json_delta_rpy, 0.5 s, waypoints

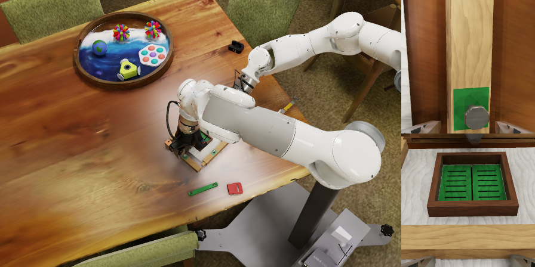R 454 129 18, -2 85 -53, 100 3 0, 43. L 457 301 18, 0 24 -97, -1 97 24, 32. Camera -33 693 1204, 36 -36 -86, -71 -70 0

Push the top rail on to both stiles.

{"right": {"position": {"x": -0.8, "y": -0.5, "z": -0.2}, "grip": 0.54}, "left": {"position": {"x": 0.0, "y": 2.8, "z": 0.0}, "rotation": {"roll": -13.7, "pitch": 0.0, "yaw": 0.0}}}
